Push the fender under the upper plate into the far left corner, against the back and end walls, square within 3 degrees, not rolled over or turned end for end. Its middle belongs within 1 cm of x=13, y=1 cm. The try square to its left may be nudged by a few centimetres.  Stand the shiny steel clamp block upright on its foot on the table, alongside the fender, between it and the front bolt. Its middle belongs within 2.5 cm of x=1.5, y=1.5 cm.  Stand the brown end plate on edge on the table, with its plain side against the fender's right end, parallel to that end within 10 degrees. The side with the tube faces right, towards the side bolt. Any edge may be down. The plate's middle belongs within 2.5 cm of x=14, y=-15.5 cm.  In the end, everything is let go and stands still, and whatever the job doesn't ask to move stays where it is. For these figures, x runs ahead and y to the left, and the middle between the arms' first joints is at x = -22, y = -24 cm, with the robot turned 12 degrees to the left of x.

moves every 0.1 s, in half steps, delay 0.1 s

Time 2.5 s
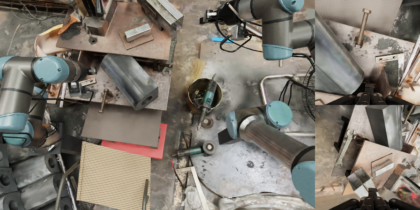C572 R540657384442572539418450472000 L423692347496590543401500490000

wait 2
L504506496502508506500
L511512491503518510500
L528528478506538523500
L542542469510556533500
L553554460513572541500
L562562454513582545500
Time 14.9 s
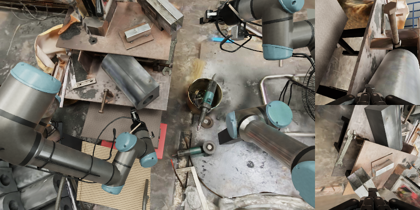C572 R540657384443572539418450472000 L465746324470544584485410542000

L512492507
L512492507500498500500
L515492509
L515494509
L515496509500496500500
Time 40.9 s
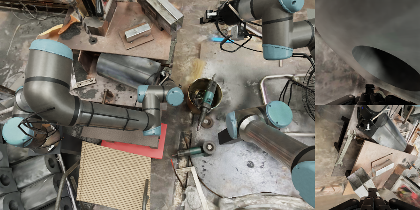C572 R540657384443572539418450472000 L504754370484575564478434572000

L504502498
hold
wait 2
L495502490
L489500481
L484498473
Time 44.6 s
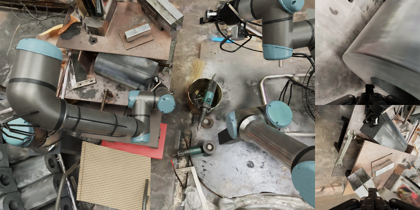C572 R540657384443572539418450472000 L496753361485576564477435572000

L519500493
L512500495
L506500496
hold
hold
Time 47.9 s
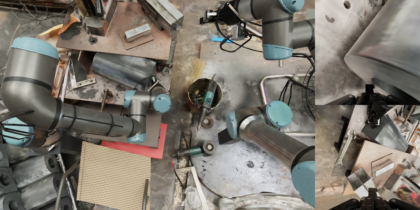C572 R540657384443572539418450472000 L493753362487576564478435573000

L510500495
L521500490
L529500484
L538500481
L529500484
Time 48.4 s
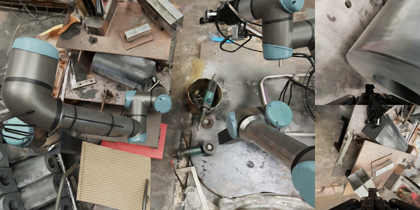C572 R540657384443572539418450472000 L494753361487576564478435573000

L521500490
L513500493
L506500496
hold
hold
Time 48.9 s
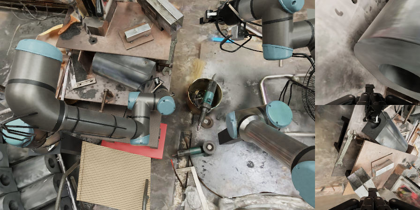C572 R540657384443572539418450472000 L497753359487576564478435573000

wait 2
L496500504500492504500
L489498509502484506500
L483498515501476508500
L479496518503472510500
L483496515501476508500
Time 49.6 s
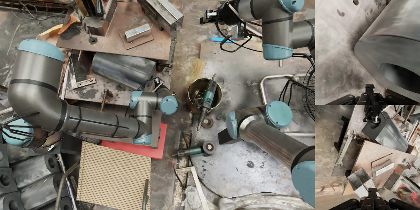C572 R540657384443572539418450472000 L496753360482576563475435571000

L487498511502484506500
L491498507502490504500
L496500504
hold
hold
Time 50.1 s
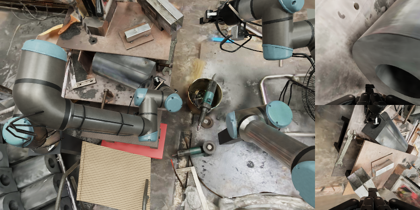C572 R540657384443572539418450472000 L495752361474574562471433569000

hold
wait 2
L497500510
L493500517
L490500521
L488498521
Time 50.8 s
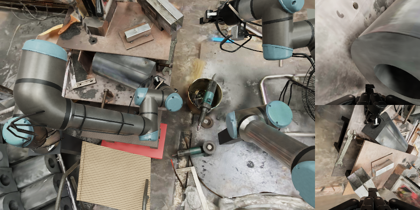C572 R540657384443572539418450472000 L494752362474574562471433568000

L487496519
L487492515
L489490513
L487490513
L483492515
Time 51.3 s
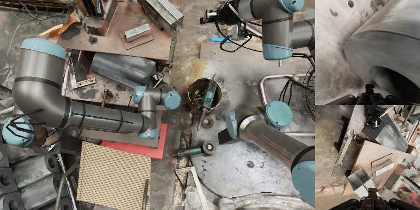C572 R540657384443572539418450472000 L493752364474574562471433568000

L481494515
L481496515
L477498514
L475498516
L471498516
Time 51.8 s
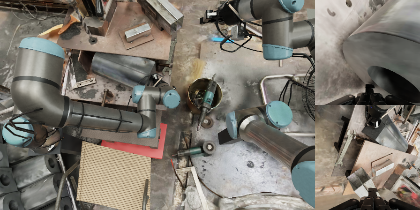C572 R540657384443572539418450472000 L493752365475575562471433569000

L469498518
L469498518
L473498514
L475500514
L471500514
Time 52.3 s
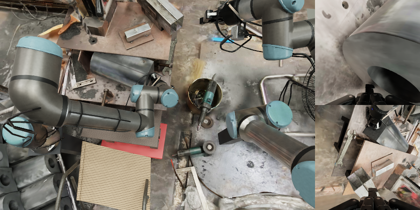C572 R540657384443572539418450472000 L491752366475575562471433568000

L469500516
L471500516
L467500518
L465500517
L467500518
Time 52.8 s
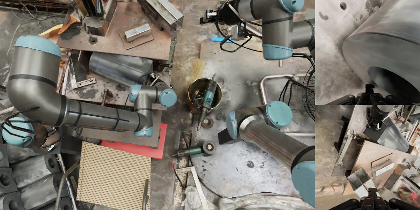C572 R540657384443572539418450472000 L490752366475575562470433569000

L463500517
L462502519
L469500516
L469498516
L469496516
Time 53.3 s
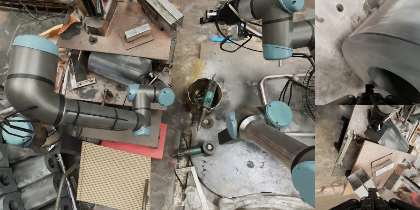C572 R540657384443572539418450472000 L488752367475575562470433569000

L473498512
L477496512
L475496512
L475496512
L477498512
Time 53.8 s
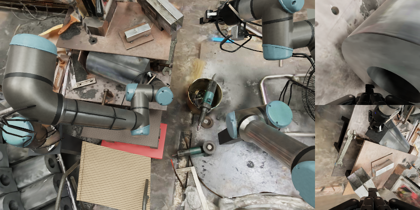C572 R540657384443572539418450472000 L486752368475575562471433568000

L475498512
L475498512
L479500510
L477500512
L477500512
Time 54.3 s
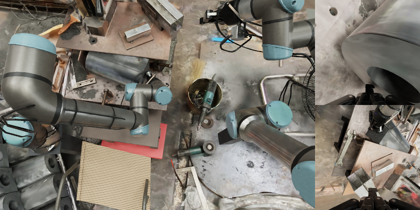C572 R540657384443572539418450472000 L485752369475575562471433569000

L479500510
L479500510
L477498512
L475498512
L475498512
L481498509
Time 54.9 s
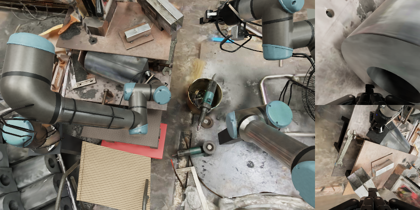C572 R540657384443572539418450472000 L483752369475575562471433568000

L483498509
L483500509
L485500507
L500500500500500500500
hold
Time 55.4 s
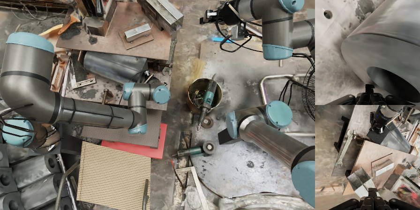C572 R540657384443572539418450472000 L483752370475574562471433568000

hold
L504500498
L504500498
L506500496
L506500496
L504500496
L504500496
hold
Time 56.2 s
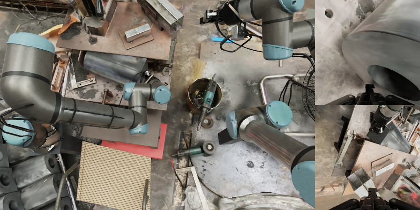C572 R540657384443572539418450472000 L483752370475574562471433568000

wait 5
L510496495
L521492488
L513488463504494502500
L501484440510488507500
L480480416513482509500
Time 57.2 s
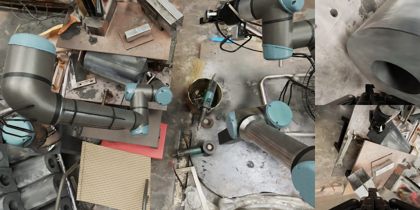C572 R540657384443572539418450472000 L485751367474574562470433568000

L467478399517476513500
L458476391519474513500
L453472384521472514500
L449472384521472514500
L446472386521472514500
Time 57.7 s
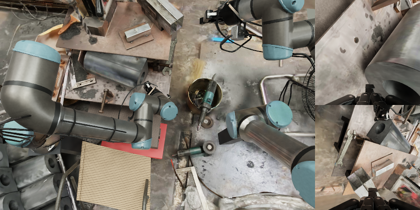C572 R540657384443572539418450472000 L480749352462567564467426558000

L433476411525468518500
L418480438529464520500
L412484471530460522500
L410488499530460522500
L434494519523470516500
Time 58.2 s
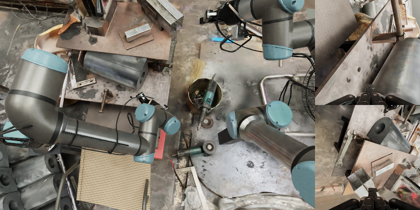C572 R540657384443572539418450472000 L470745340445554564466416542000

L457498533515480511500
L478500528510488507500
L490500521504494502500
L497500514
L499500508
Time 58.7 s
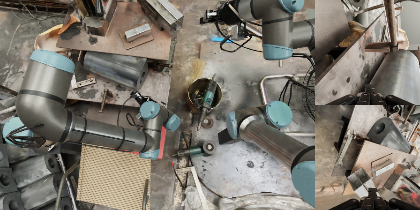C572 R540657384443572539418450472000 L463745343435546561467411532000

L500500504
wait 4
L501504508
L505508514502498500500
L505506516
L507502517
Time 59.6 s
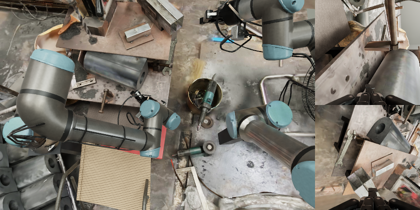C572 R540657384443572539418450472000 L464745345435545561467411531000

L505498514
L505494512
L505492512
L507492515500498500500
L507492515
